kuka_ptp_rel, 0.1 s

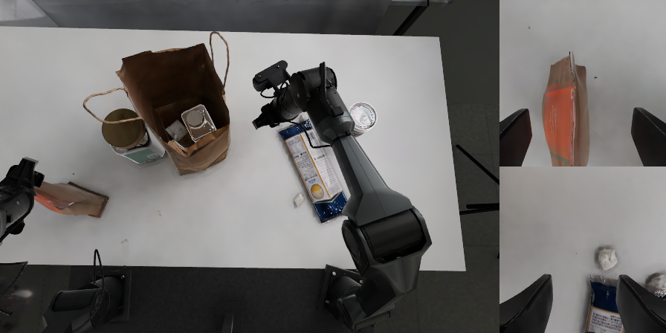R joints 34 123 -103 6 66 -16, 438 -120 108, 14 15 -98, 54 -84 -5, 47. L joints 3 62 -53 22 65 -71, 228 393 199, 28 37 -89, 92 -38 13, 69. Camera 194 -42 747, 17 -2 -99, 1 -100 2

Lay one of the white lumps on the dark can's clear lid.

R: PTP_REL {A1 0.01, A2 0.91, A3 -0.31, A4 -0.46, A5 -0.05, A6 0.96}
R: GRIP(46.7)
L: GRIP(69.4)
